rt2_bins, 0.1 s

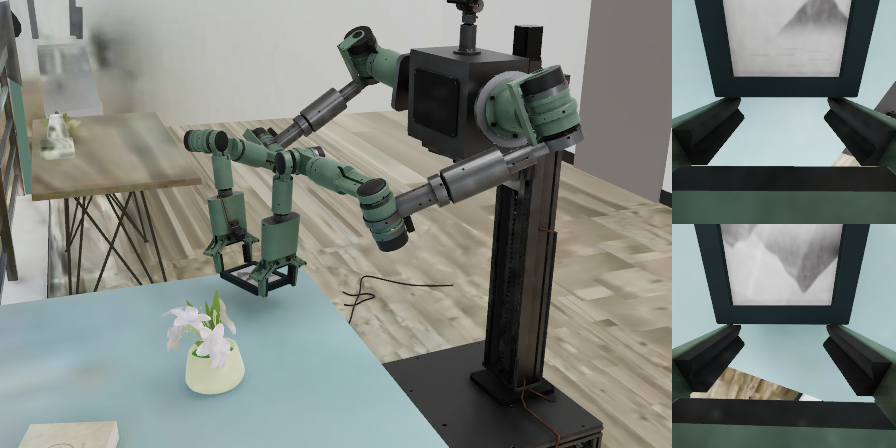R 597 -181 65, -4 11 -99, 94 33 -1, 75. L 540 -16 61, 3 -12 -99, -94 -33 1, 75. Base. Camera 1105 1607 857, -38 -86 -34, -91 41 0

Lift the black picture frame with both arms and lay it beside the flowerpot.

0 128 128 128 128 128 128 0 128 128 128 128 128 128 0 129 132 130
